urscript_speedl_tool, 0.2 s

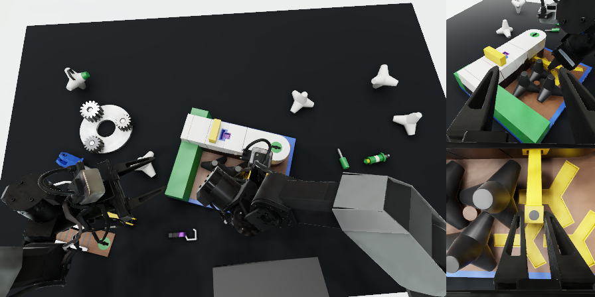R 64 636 118, 10 87 49, 97 2 -24, 16. L -129 498 107, 89 10 44, 43 3 -90, 53. Camera 677, 0 95 30, 100 0 0

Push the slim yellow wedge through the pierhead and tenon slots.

speedl(in_tool([0.026, 0.002, 0.015, 0.00, 0.00, 0.00]), a=5) # right
rq_move(255) # right
speedl(in_tool([0.000, 0.000, 0.000, 0.00, 0.00, 0.00]), a=5) # left
rq_move(110) # left
